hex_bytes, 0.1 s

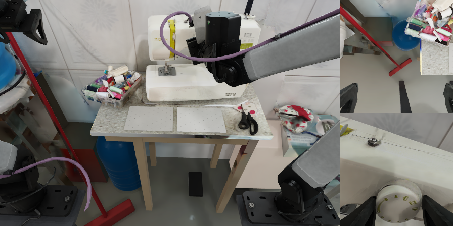R 99 252 592, -7 14 99, 94 -32 11, 47. L -358 207 479, 1 90 44, 100 0 -3, 90. Camera 504, 1 69 73, 100 -1 0

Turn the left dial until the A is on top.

7FE7FC8028057FD920830800800800800800800000
